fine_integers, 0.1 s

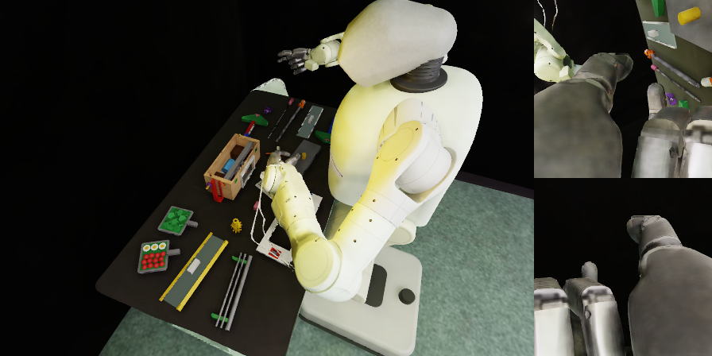R 501 -461 269, 92 38 -5, -20 59 78, 48, tips -36 -68 203, -33 -124 202, -15 -76 100, 4 -80 92, 22 -87 79. L 306 -27 140, -43 -84 -34, 85 -25 -46, 28, tips -34 86 194, -32 121 193, -12 79 98, 5 80 91, 24 86 80. Camera 148 690 863, 22 -61 -76, -94 -34 0
50116,-46107,26932,4272,16637,9813,4791,-3553,-6824,20252,-3310,-12400,20244,-1545,-7574,9966,374,-8021,9223,2207,-8718,7919,30610,-2665,14047,16123,16824,-15665,2800,-3375,8590,19449,-3211,12054,19348,-1223,7922,9762,530,8024,9120,2447,8573,8045

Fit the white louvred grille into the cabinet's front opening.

50123,-46088,26935,4276,16642,9795,4754,-3562,-6800,20261,-3310,-12401,20244,-1544,-7573,9967,374,-8021,9224,2201,-8725,7913,30560,-1947,12060,18278,17004,-13691,2988,-3332,8673,19412,-3186,11974,19318,-1225,7925,9758,527,8030,9114,2447,8573,8045
